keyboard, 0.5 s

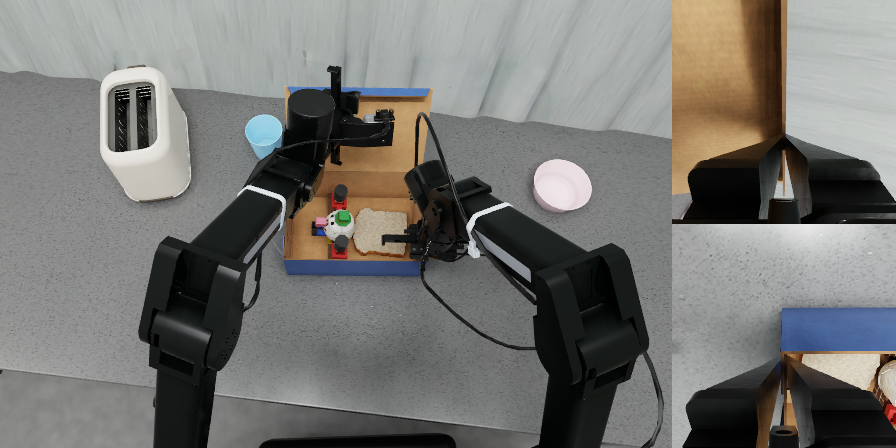R 170 862 318, 0 100 9, -100 0 1, 5. L 37 694 534, 44 34 84, 0 -93 37, 2. Camera 956, 1 92 40, 100 -1 0

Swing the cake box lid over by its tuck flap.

R> x5 L> r3 s21 i16 x2
